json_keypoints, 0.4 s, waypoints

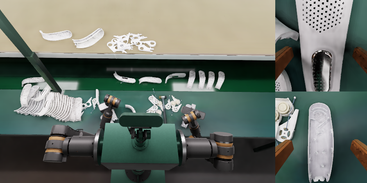R 312 -367 101, 43 -17 -89, -35 -94 1, 67. L 358 229 20, 17 8 -98, 44 -90 1, 69. Camera -169 13 1187, 51 0 -86, 1 -100 1
{"right": {"points": [259.7, -346.4, 207.6, 326.8, -326.1, 100.9, 296.7, -407.6, 101.9]}, "left": {"points": [337.8, 219.8, 138.1, 377.5, 189.1, 20.4, 338.0, 268.6, 19.9]}}

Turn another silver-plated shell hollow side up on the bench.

{"right": {"points": [260.7, -347.1, 211.5, 328.4, -325.3, 105.4, 298.9, -407.2, 105.5]}, "left": {"points": [337.0, 220.4, 135.6, 373.7, 195.6, 17.8, 339.9, 263.4, 17.4]}}
